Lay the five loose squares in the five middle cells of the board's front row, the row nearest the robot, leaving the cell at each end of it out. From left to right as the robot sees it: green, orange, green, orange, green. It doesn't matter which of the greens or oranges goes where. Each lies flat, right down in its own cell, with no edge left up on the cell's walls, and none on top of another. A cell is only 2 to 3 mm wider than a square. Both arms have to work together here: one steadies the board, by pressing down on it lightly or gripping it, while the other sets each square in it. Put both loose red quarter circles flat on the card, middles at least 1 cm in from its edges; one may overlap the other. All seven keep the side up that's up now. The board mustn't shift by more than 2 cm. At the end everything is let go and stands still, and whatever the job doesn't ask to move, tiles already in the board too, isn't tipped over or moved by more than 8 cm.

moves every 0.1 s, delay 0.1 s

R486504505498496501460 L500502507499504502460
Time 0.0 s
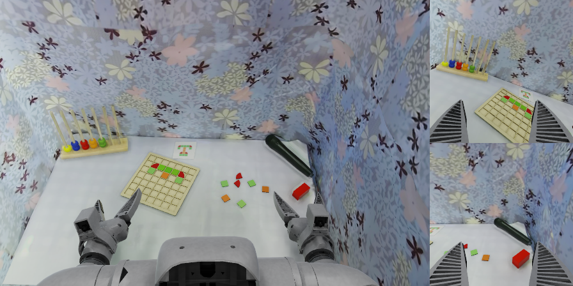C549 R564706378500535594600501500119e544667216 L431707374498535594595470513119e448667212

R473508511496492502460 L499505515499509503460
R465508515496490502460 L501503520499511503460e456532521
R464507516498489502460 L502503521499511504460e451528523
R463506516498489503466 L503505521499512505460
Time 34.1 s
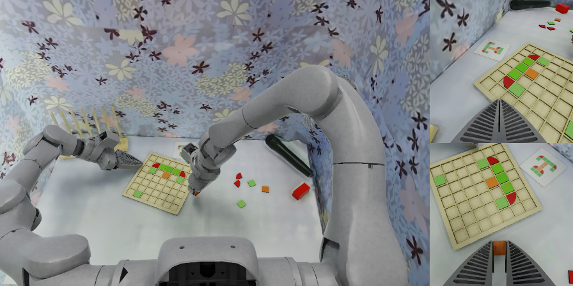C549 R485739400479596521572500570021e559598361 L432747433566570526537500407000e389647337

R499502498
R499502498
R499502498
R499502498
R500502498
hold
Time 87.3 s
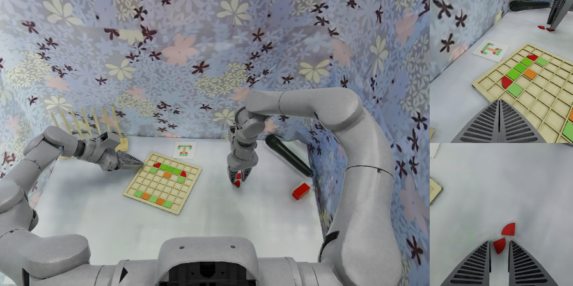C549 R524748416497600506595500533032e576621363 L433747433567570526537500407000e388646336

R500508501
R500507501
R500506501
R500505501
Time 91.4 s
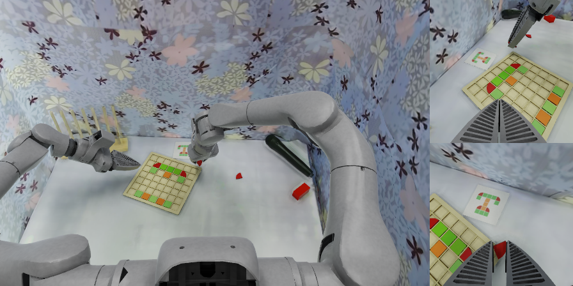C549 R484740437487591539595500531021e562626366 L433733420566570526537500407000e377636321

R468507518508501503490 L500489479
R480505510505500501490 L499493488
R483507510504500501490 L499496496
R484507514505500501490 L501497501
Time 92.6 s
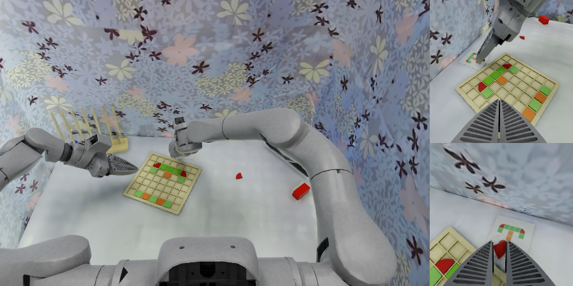C549 R468744449484583553596501529021e549636365 L433730415566570526537500407000e374633315

R498508502
R498507503
R498506504
R499506501
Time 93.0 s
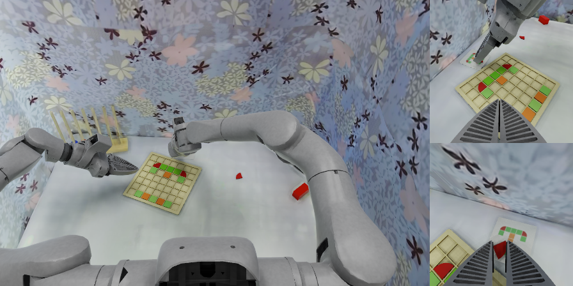C549 R467745450483583553596501529021e548638365 L433730415566570526537500407000e374633315

R500506499 Le500504497
R501505498 Le500504497
R501505498 L499509493
R501504498 L499504497
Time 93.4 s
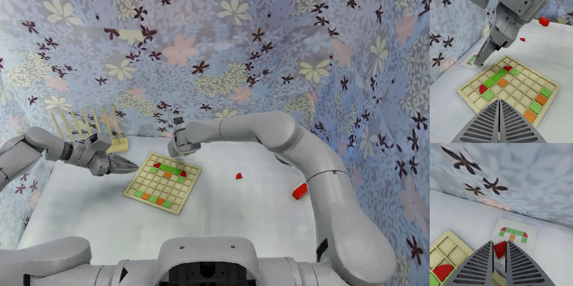C549 R467745450483583553596501529021e547638365 L434731415567570526537499407000e374634315

R501504499 L499498502
R500503499 L499498502
hold
hold
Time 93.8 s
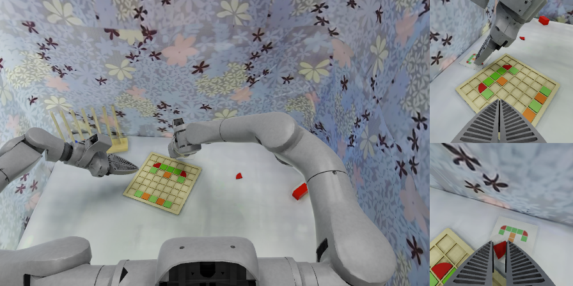C549 R467746450483583553596501530021e547639365 L433730415567570526537500407000e374634315

hold
hold
R500500501501500500514
R500500501501500500513
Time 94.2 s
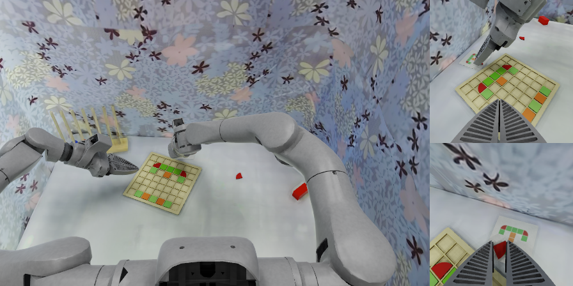C549 R467746450483583553595500530023e547639365 L433730415567570526537500407000e374634315

R500500500500500500510
hold
hold
hold
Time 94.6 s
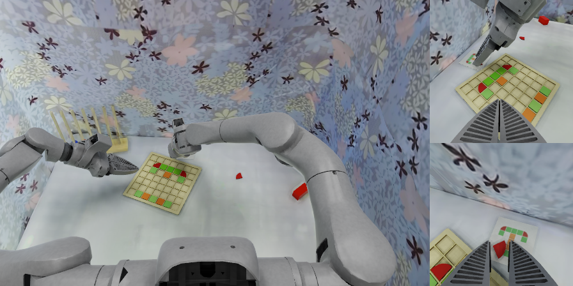C549 R467746451483583554595500530032e549637365 L433730415567570526537500407000e374634315

R503493489500498500500
R506485479499496499500
R510479478500491497500
R511480478500486496500
R507488487500490498500
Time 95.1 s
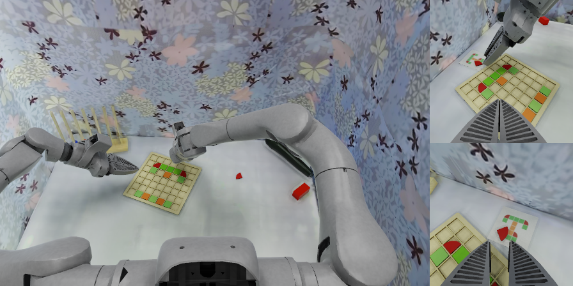C549 R469743441480584550592498539032e554631366 L433730415567570526537500407000e374634315

R506490490500490498500
R506492485499486496500
R507491484499483495500
R506491488499484496500
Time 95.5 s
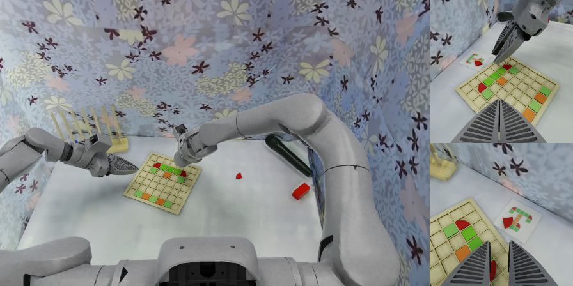C549 R472740433474586544581495558032e559624366 L433730415567570526537500407000e374634315

R504494493500491497500
R504494495500492497500
R503495493499490497500
R503495494499490497500
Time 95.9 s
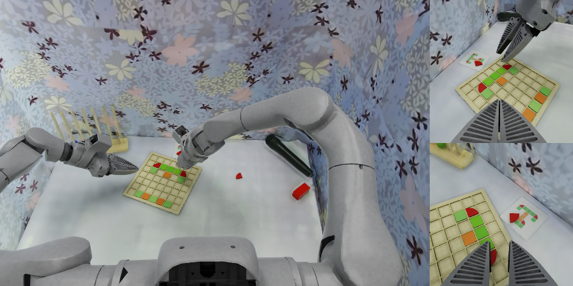C549 R473739430472588539573493568032e561619366 L433730415567570526537500407000e374634315

R503496498500494498500
R503496499500494498500
R502496497500493498500
R502496497500493498500
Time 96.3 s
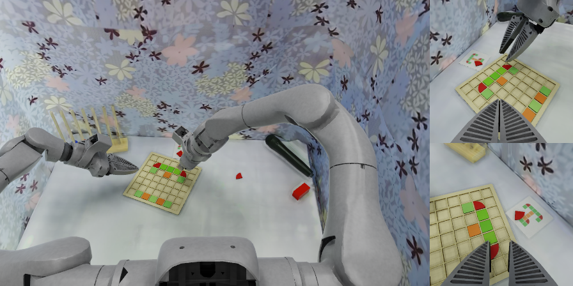C549 R474739427471589535565492576032e561617366 L433730415567570526537500407000e374634315

R502496496500493498500
R502497496500494498500
R501497499500496499500
R501498501
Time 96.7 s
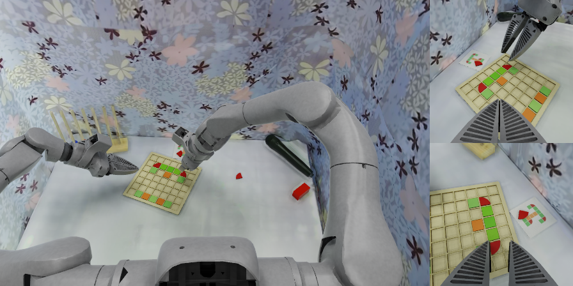C549 R474738426470590532558491581032e561615365 L433730415567570526537500407000e374634315

R501498502
R501497502
R501497502
R501498502
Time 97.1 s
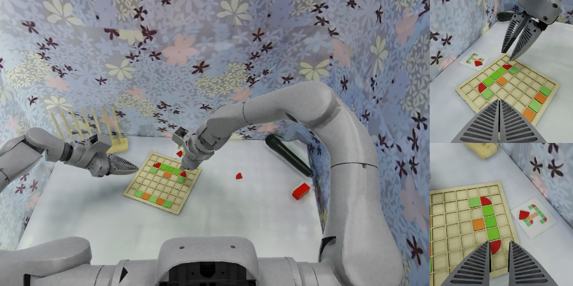C549 R474738426469590532557491582032e561615365 L433730415567570526537500407000e374634315

hold
hold
R499499503e500500500
R497497510502498502500e501501500
R493494519505495504500e503501500
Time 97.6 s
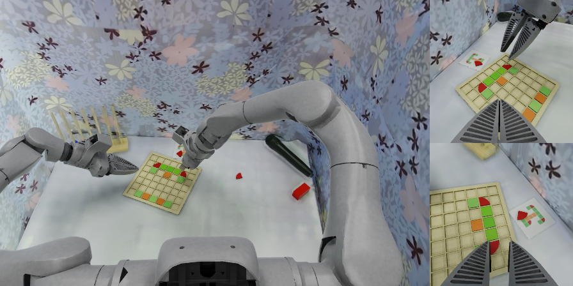C549 R474737427469589532556490582032e562615365 L433730415567570526537500407000e374634315

R490491527507492505500e504502500
R489487531507488506500e505502500
R491486529507485505500e506503500
R494487525508482504500e507504499
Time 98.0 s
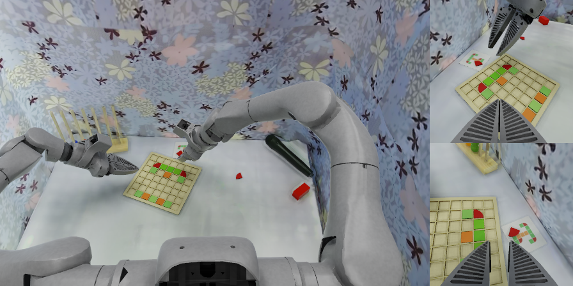C549 R471733438458584535542484589032e563615365 L433730415567570526537500407000e374634315

R499491516507478502500e508504499
R508497505505475499500e508504499
R518502495503474495500e508504499
R530509486501473491500e508504499
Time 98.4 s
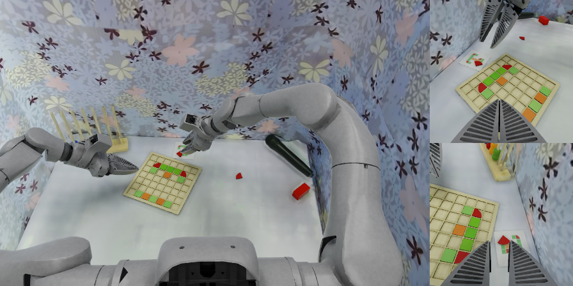C549 R475731441450583524508476597032e566616365 L433730415567570526537500407000e374634315

R543515479499472488500e508504499
R555519474497473485500e508504499
R564519472496476484500e507503499
R569517473495479483500e507503499
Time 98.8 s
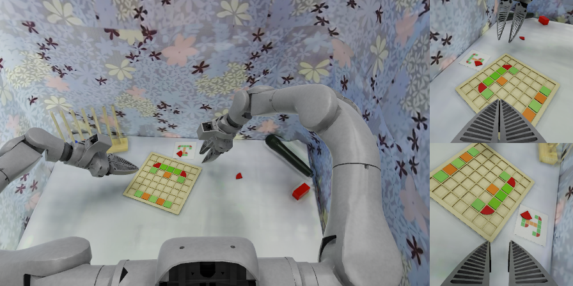C549 R495738433462592507470480593032e569617365 L433730415567570526537500407000e374634315

R568512476494482483500e505503499
R560508481494485486500e504503499
R547506485495489489500e503503500
R526504490497493494500e502502500
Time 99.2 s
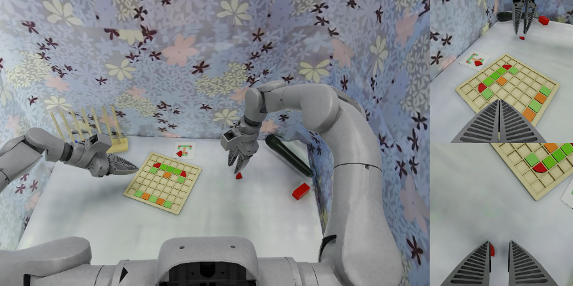C549 R525742425486599493445498583032e571617364 L433730415567570526537500407000e374634315

R508503494499497498500e501501500
R501503496
R498501498
R496500500
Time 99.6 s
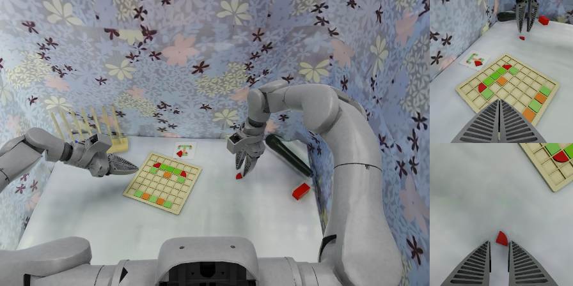C549 R528743424489599492443501582032e572617364 L433730415567570526537500407000e374634315

R496500500
R497500500
R498501500
hold
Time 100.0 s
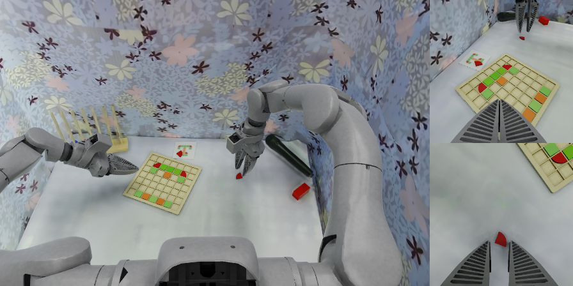C549 R528743424489599492443500582032e572617364 L433730415567570526537500407000e374634315

hold
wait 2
R500506501
R500512502
R499514500
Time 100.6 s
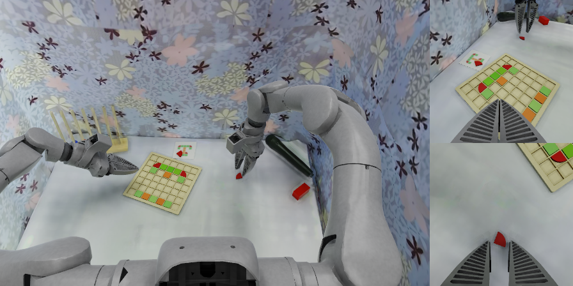C549 R528745425489599492443500582032e572619364 L433730415567570526537500407000e374634315

R498513498
R498510498
R498508498
R498505499
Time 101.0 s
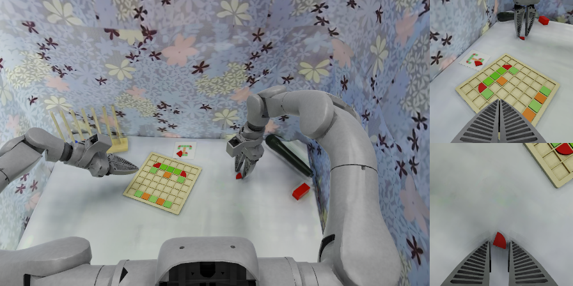C549 R528749425489599492443500582032e571622365 L433730415567570526537500407000e374634315

R498504499e502508500
R498502498e502507499
R503503497
R503502497
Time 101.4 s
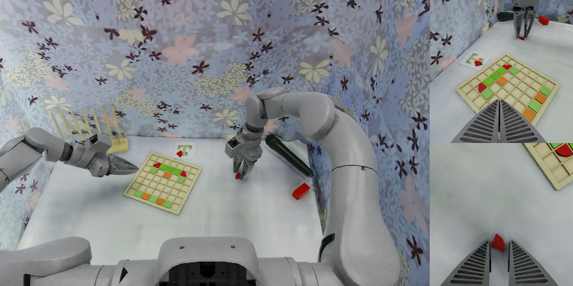C549 R527750425488599493442499582032e571624365 L433730415567570526537500407000e374634315

R502501498
R502501498499500500481
R502501498499500500481
R500501500500500500490
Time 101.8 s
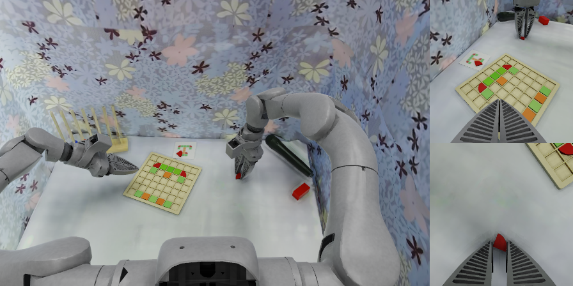C549 R527750424488599491443500582021e572625364 L433730415567570526537500407000e374634315

R500499500500500500492
R500499500500500500492
R500499500500500500492
R500495500
R500491500
R500482501
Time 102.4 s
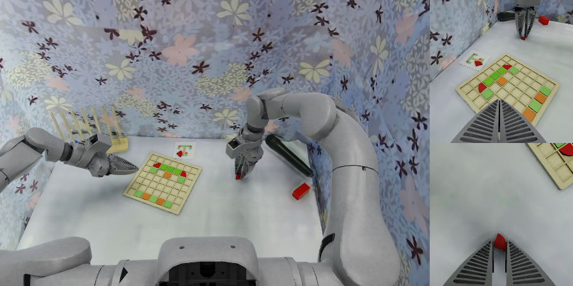C549 R527749424488599491442500582021e572624364 L433730415567570526537500407000e374634315

R500475502
R500481503
R499491502
R499496501
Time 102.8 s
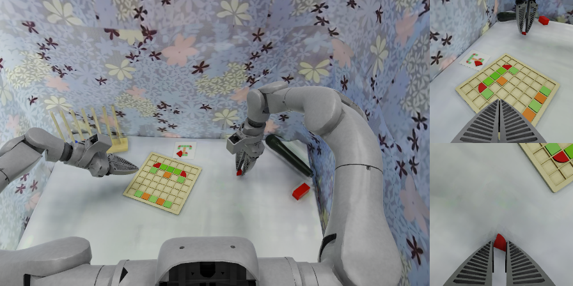C549 R528744424489599491442501582021e573620364 L433730415567570526537500407000e374634315

R499497501
R499497501
R499497501
R499498501
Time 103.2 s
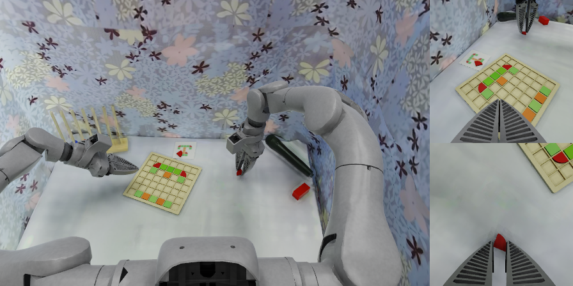C549 R527743424488599491442500582021e573620364 L433730415567570526537500407000e374634315

hold
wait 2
R489497504500506501490
R479494508500511503490
R476495509499514505490
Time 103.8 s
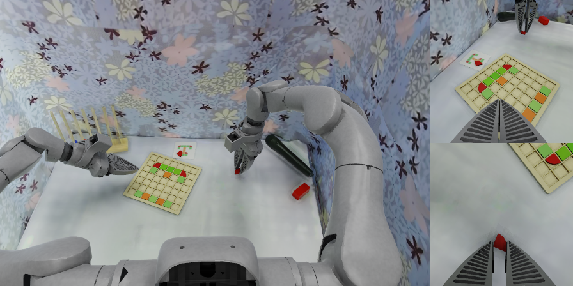C549 R523742425485599492449499586021e572619364 L433730415567570526537500407000e374634315

R478498508499517505490
R480502507499518505490
R480503506499518505490
R480503507499518505490
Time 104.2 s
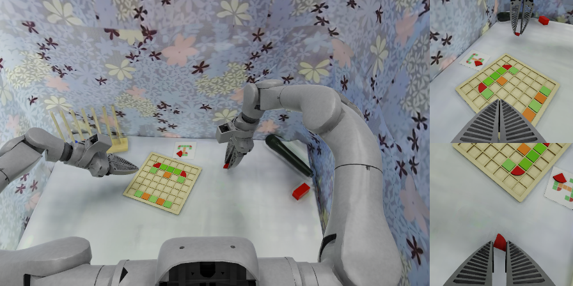C549 R515740429477597495469497595021e571620364 L433730415567570526537500407000e374634315

R480504506500518506490
R480504507500518506490
R481503507500518505490
R480504508500518505490
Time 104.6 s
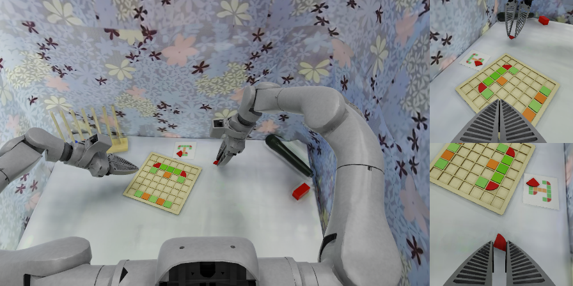C549 R504739433467594504498495600021e571620364 L433730415567570526537500407000e374634315

R481505506500518505490
R482506506500518505490
R482506506500518505490
R482507507500518505490
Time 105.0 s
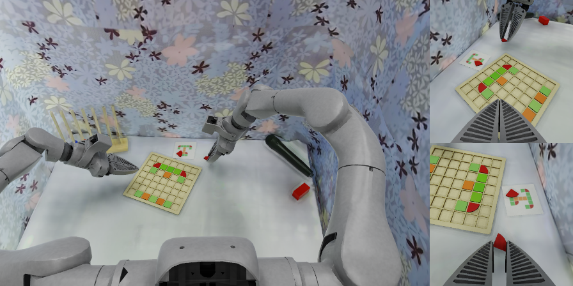C549 R495740437462591514525496597021e571622364 L433730415567570526537500407000e374634315

R482508507501518505490
R482509507501518505490
R483510506501517505490
R483510507501517505490
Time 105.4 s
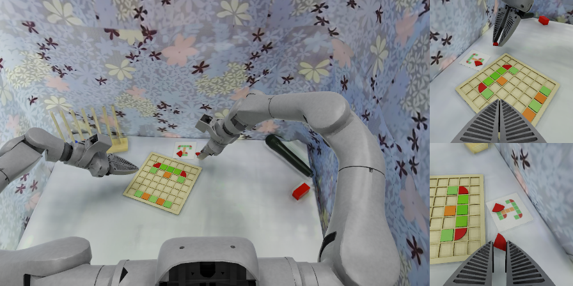C549 R488740441460588525547496588021e571625365 L433730415567570526537500407000e374634315

R483511507501517505490
R490510502500510503490
R491510502500509502490
R489507507502511503490
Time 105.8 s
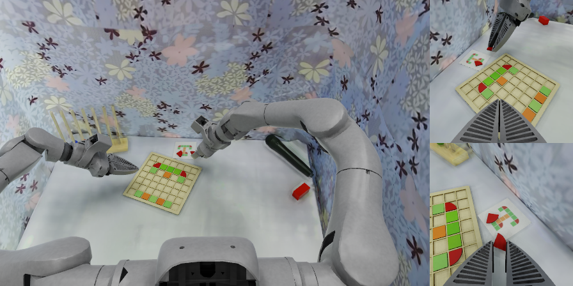C549 R483743444461585535565499576021e570630365 L433730415567570526537500407000e374634315

R488507506502510503490
R491507502501506503490
R493506502500503502490
R494506503500502501490
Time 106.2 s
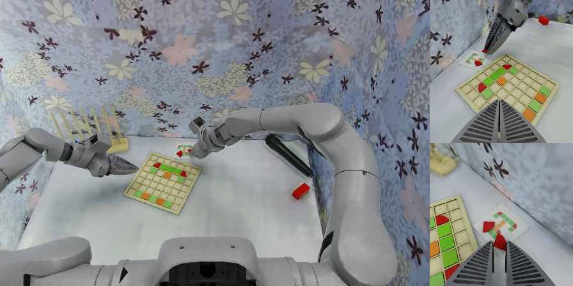C549 R480745446462584540572500569021e569634365 L433730415567570526537500407000e374634315

R495505504501502501490
R495506503500502501490
R495505503500502501490
R494505503500502501490
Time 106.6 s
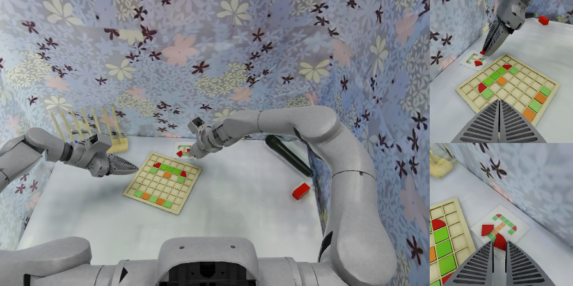C549 R478746448462583541574500568021e567635365 L433730415567570526537500407000e374634315

R496505502
R497503501
R497502500
R498502499
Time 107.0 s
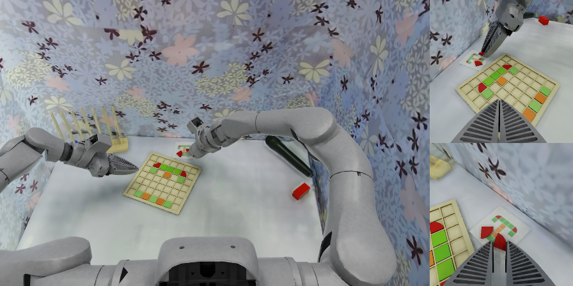C549 R478747449463583541575500567021e566637365 L433730415567570526537500407000e374634315

R498502499
R498502499
hold
hold
hold
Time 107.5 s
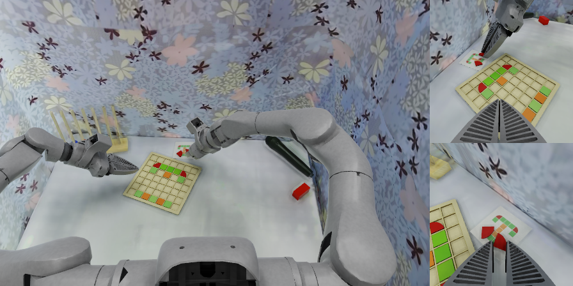C549 R477747449462583542575501566021e566637365 L433730415567570526537500407000e374634315

hold
R500500500500501500519
R500500500500501500519
R500500500500500500514
hold
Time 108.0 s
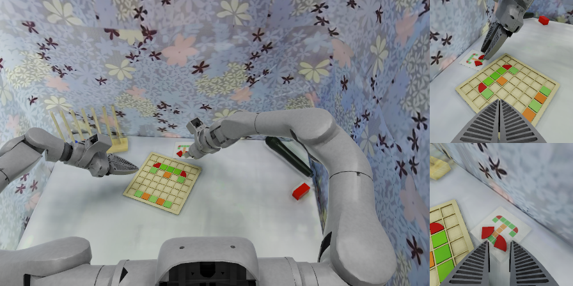C549 R477747449463583542575501566037e566637365 L433730415567570526537500407000e374634315

hold
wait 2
R503490496
R506479493
R516469486
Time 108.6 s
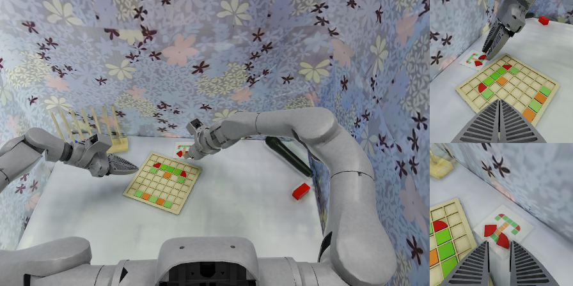C549 R477744446462583541575501566037e569634364 L433730415567570526537500407000e374634315

R524466479
R518477487
R510489500
R505498503
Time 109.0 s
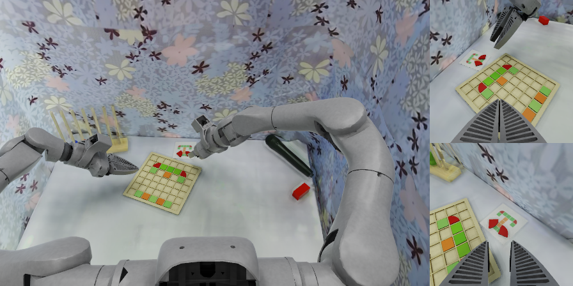C549 R482736441462583541575501566037e577628363 L433730415567570526537500407000e374634315

R504500502
R504500502
R504500502
R503499502
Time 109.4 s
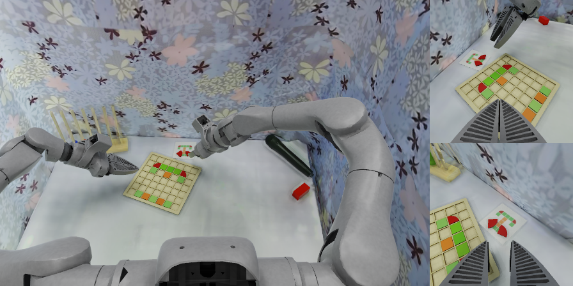C549 R483736441462583541575501566037e577627363 L433730415567570526537500407000e374634315

R502499501
hold
hold
hold
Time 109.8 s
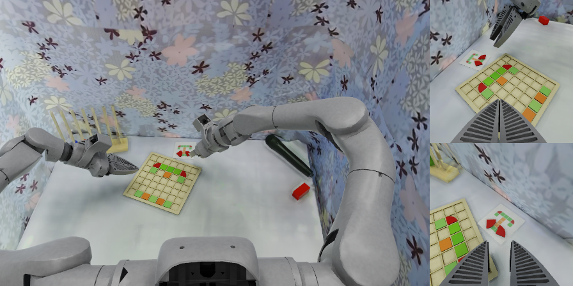C549 R484736441463583542575501566037e578627363 L433730415567570526537500407000e374634315

hold
hold
hold
hold
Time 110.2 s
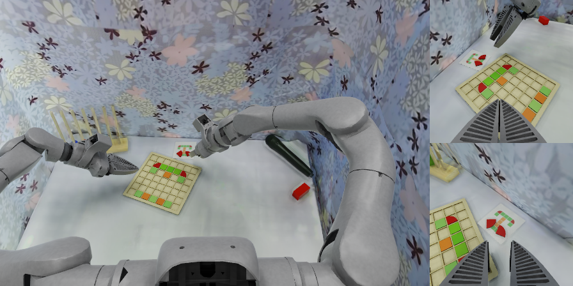C549 R484736441463583542575501566037e578627363 L433730415567570526537500407000e374634315

hold
hold
hold
hold
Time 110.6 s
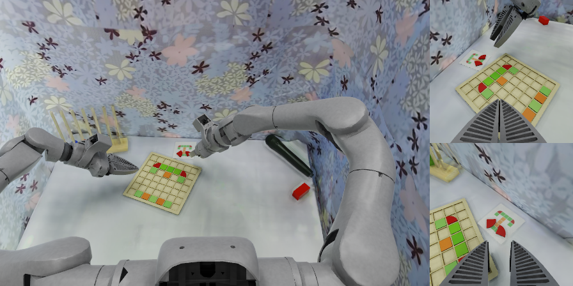C549 R484736441463583542575501566037e578627363 L433730415567570526537500407000e374634315

hold
hold
hold
hold
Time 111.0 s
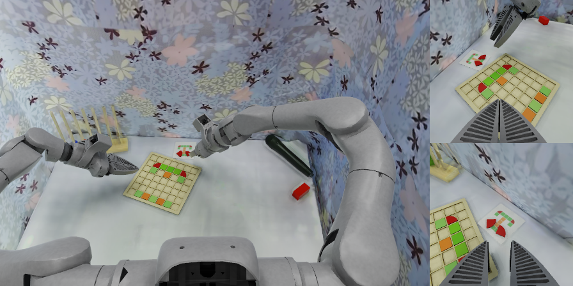C549 R484736441463583542575501566037e578627363 L433730415567570526537500407000e374634315

done
